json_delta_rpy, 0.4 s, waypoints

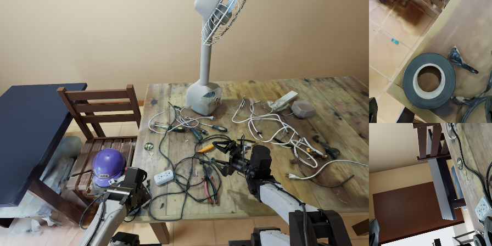R 315 -103 190, 64 74 -18, -21 -5 -98, 97. L 171 249 75, 31 24 -92, 60 -80 -1, 97. Camera -118 24 820, 70 0 -72, -3 -100 -2

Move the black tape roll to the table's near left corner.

{"right": {"position": {"x": 0.0, "y": 0.0, "z": -0.2}, "rotation": {"roll": 0.0, "pitch": 0.0, "yaw": 0.1}, "grip": 1.00}, "left": {"position": {"x": 0.1, "y": 1.9, "z": 4.3}, "rotation": {"roll": 0.5, "pitch": -0.7, "yaw": 0.7}, "grip": 1.00}}
